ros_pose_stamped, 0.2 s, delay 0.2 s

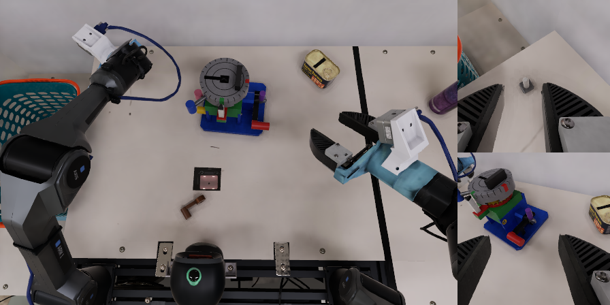R 308 -218 195, 70 55 -44, 53 -83 -19, 69. L 527 305 64, 42 57 -71, 81 -59 1, 37. Camera 109 -27 685, 29 1 -96, 1 -100 -1
right_pose: {position: {x: 0.3082, y: -0.2185, z: 0.1946}, orientation: {x: -0.828, y: -0.192, z: -0.478, w: 0.223}}
right_gripper: {position: 0.0688}
left_pose: {position: {x: 0.5268, y: 0.3051, z: 0.0637}, orientation: {x: -0.823, y: -0.421, z: -0.340, w: 0.170}}
left_gripper: {position: 0.0366}

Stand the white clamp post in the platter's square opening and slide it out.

right_pose: {position: {x: 0.3083, y: -0.2186, z: 0.1944}, orientation: {x: -0.828, y: -0.192, z: -0.477, w: 0.223}}
right_gripper: {position: 0.0687}
left_pose: {position: {x: 0.5350, y: 0.3147, z: 0.0535}, orientation: {x: -0.824, y: -0.419, z: -0.344, w: 0.168}}
left_gripper: {position: 0.0374}
